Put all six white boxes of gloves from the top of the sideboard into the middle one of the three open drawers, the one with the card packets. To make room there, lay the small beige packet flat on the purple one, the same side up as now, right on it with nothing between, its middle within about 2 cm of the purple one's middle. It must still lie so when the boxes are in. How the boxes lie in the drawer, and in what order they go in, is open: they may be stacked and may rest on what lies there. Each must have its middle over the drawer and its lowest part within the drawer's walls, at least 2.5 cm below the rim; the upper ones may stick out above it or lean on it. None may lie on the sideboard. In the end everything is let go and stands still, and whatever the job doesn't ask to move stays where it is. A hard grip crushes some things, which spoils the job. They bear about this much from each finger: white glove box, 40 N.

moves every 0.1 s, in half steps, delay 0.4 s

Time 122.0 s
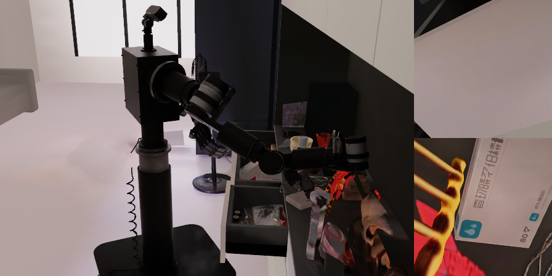C520 R598682619545589502496505400114e558637583 L511720848572530562564504423114e420672825 E500545

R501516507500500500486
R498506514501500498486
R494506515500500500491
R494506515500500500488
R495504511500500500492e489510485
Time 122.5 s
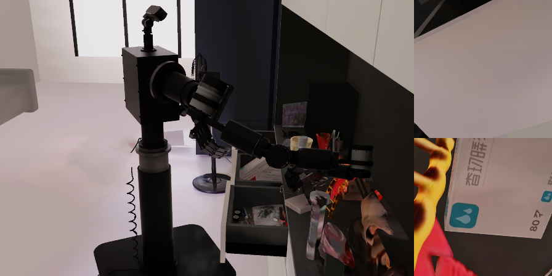C520 R600690620544590502495504400106e562634587 L511720847573530562564504423114e421672825 E500545

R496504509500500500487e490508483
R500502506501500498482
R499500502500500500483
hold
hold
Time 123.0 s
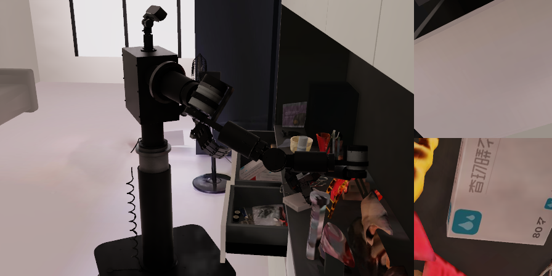C520 R598691623544590502494505400077e558637586 L512720847573530561563504423114e422672826 E500545

hold
hold
hold
hold
R490492509
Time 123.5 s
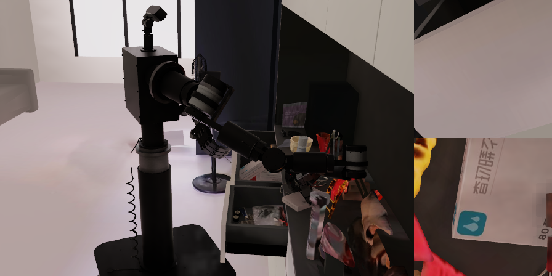C520 R598691623544590502494505400060e557638584 L512720847573530562564504423114e421672826 E500545

R477484519499498502500
R460472522498498506500
R451462525496500509500
R457462521
R465464516e469504461
R482480508e482498471
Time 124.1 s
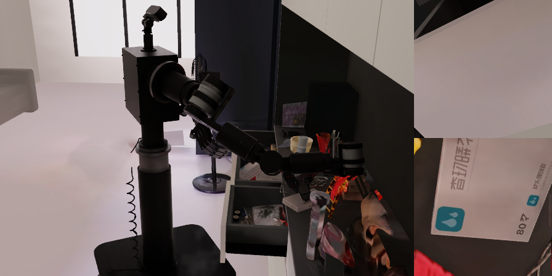C520 R595688626542591501495503400059e554640582 L512720847573530562564504423114e421672825 E500545

R493496501
R500500500
hold
hold
hold
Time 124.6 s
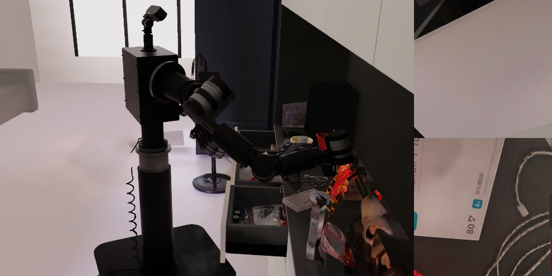C520 R586681630539592500495502400059e548643576 L512720847573530562564504423114e421672825 E500545

R506500485502498496514
R514500471502496494514
R519500460502496494522
R521498455504498495517
R520500452504498495524
R521502455505496493517
R521516470504496495511
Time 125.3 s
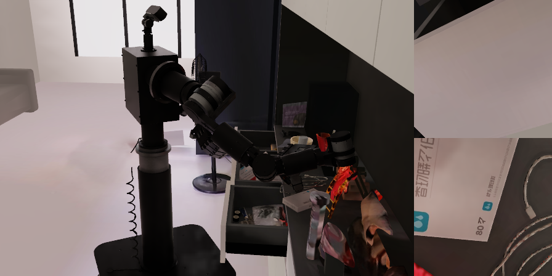C520 R588681626542591502497504400079e549641576 L512720847573530562564504423114e421672825 E500545

R521528485501498498505e523486512
R516532498e519490512
R513530505
R508528506
R505522504
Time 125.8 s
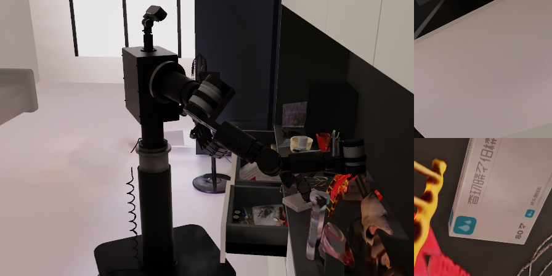C520 R593683616546588506500507400113e554637576 L512720847573530562564504423114e421672825 E500545

R504518502
R504518502
R502510501
hold
hold
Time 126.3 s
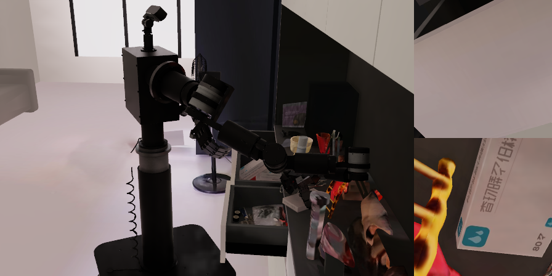C520 R596690616546588506500507400114e557635580 L512720847573530562564504423114e421672825 E500545

hold
R497500507502500501486
R495502513502500501486
R492502514502500501491
R493502512504502502488
R494502508502502501491
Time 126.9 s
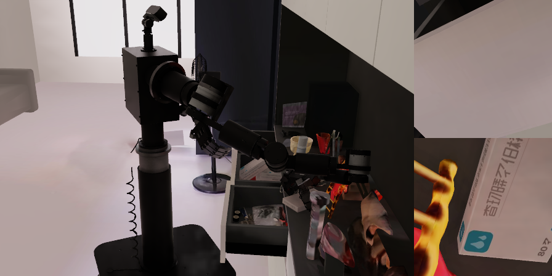C520 R596692617546588506500507400106e558635581 L512720847573530562564504423114e421672825 E500545

R495502507502500501487
R498502504500500500481
R500500500499500502481
hold
hold
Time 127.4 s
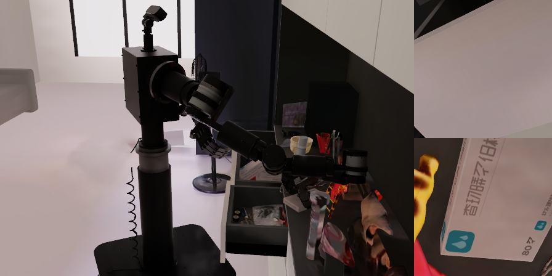C520 R595692619545589508499509400079e556637580 L512720847573530562564504423114e421672825 E500545

hold
hold
hold
hold
R488492508
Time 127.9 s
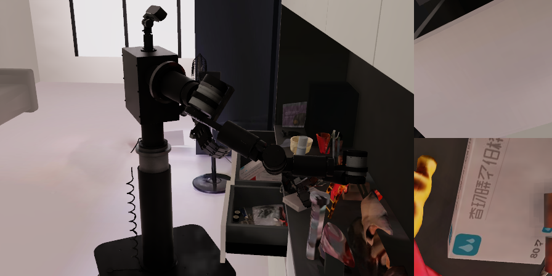C520 R595692620545589508499509400058e556638580 L512720847573530562564504423114e421672825 E500545

R475482518
R460472522498500506500
R451462525494500508500e459500444
R457460521e464490441
R462462512
R481480505
R496496500
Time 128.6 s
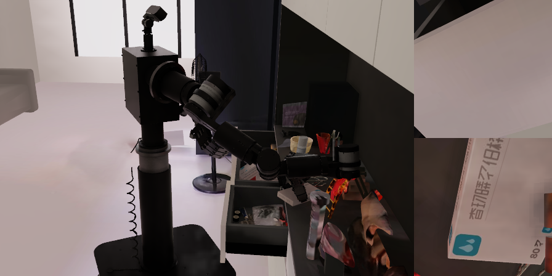C520 R589687624542591506499507400058e550640575 L512720847573530562564504423114e421672825 E500545

hold
hold
hold
hold
R490492520501500498500
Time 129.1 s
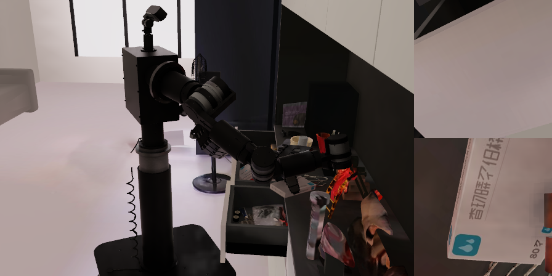C520 R582681626541591505499506400058e544638566 L512720847573530562564504423114e421672825 E500545

R478486536500502494500
R457476567502504490500
R439466587503506488500
R428460600504508486500
R425458607504508484500
R430464614505510483500
R437468619503512482500
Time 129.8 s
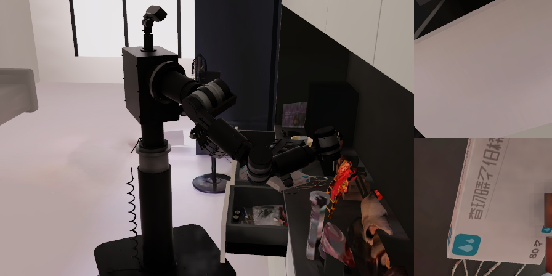C520 R578678634545589505497507400058e540637561 L512720847573530562564504423114e421672825 E500545

R453480628505518478500
R471490635506522474500
R488502638506526474500
R499508643507530473500
R504508645507530473500e458616673
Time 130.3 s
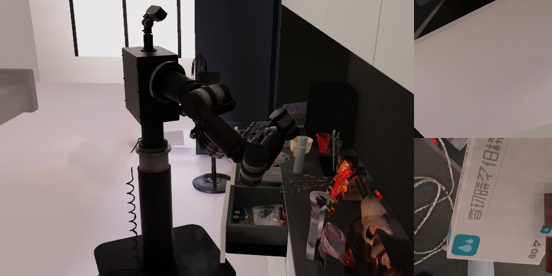C520 R558668666559581502488511401058e534638559 L512720847573530562564504423114e421672825 E500545

R502508646509530473500e428602687
R499510647508530475500
R495510646507528477500
R494524634507524479500
R491542620505522483500
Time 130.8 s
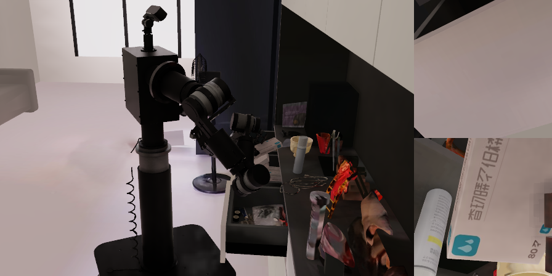C520 R555671702574567487466520408058e529662590 L512720847573530562564504423114e421672825 E500545

R491568579504514491500e395504558
R487584547502504494500e417500522
R488592523
R491588516
R494562508e471498501
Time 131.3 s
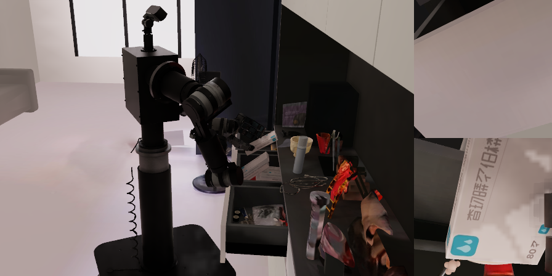C520 R555679735580553473451532419058e505672625 L511720847573530562564504423114e421672825 E500545

R497540503e467498506
R493520501501502503540
R497506501501502503540
R500502500500500500518
hold
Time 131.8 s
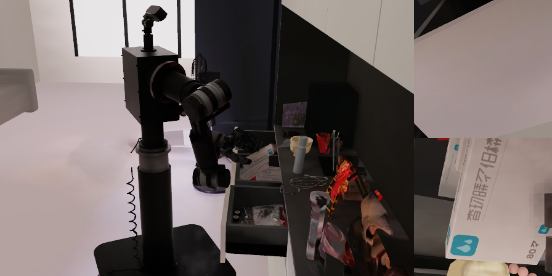C520 R554699741581551472451533419058e494672626 L511720847573530562564504423114e421672825 E500545

hold
hold
hold
hold
hold
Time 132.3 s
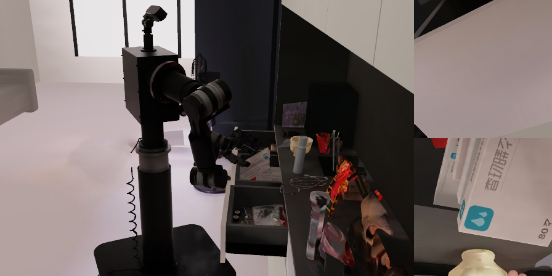C520 R553700741581552472451533420101e491672627 L511720847573530562564504423114e421672825 E500545

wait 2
R497478501
R497458501
R494432482498494506510
R491416459493488512510e512498507
R497420431492484514507e531502489
R496436412492482518500
R508460393492484514500
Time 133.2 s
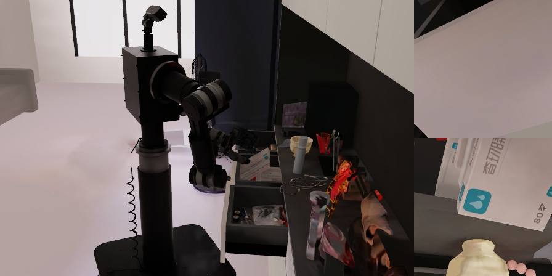C520 R553696741581552472451533419100e490672628 L511720847573530562564504423114e421672825 E500545

R514480384495486511500
R515488383495488511500
R511488381493488510500e545490408
R512486384493488510500e541484409
R513486388495490511500
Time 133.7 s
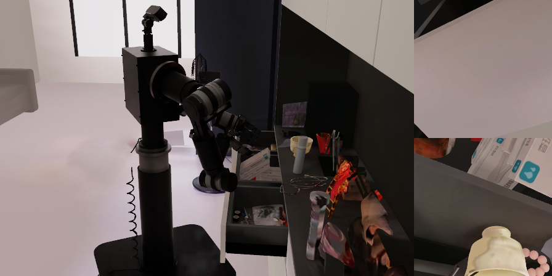C520 R552677720576562480460522411114e503672620 L511720847573530562564504423114e421672825 E500545

R511488413499492508500
R507492438498494506500
R502498470
R501500492
hold
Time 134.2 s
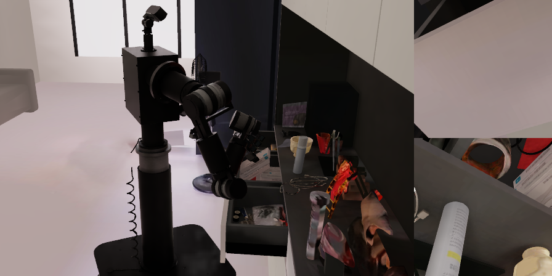C520 R556673690571568485467514407114e514669597 L511720847573530562564504423114e421672825 E500545

hold
hold
hold
hold
hold
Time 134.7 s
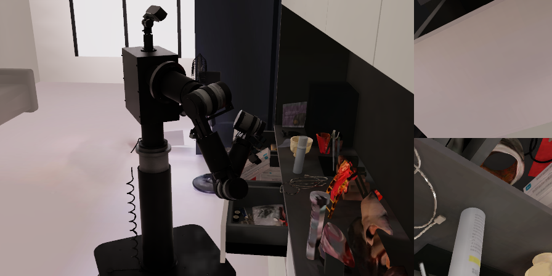C520 R556673684570570486468513406114e516667590 L511720847573530562564504423114e421672825 E500545

hold
hold
hold
hold
hold
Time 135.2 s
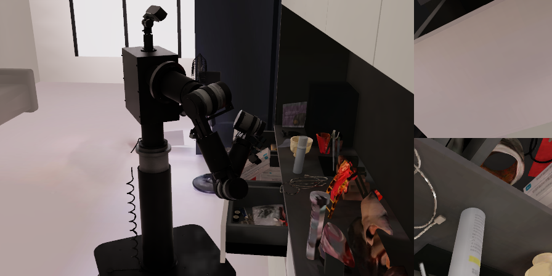C520 R556673684570570486468513406114e516667590 L511720847573530562564504423114e421672825 E500545

hold
hold
hold
hold
hold
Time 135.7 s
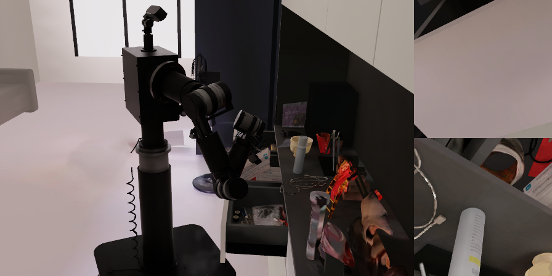C520 R556673684570570486468513406114e516667590 L511720847573530562564504423114e421672825 E500545

done
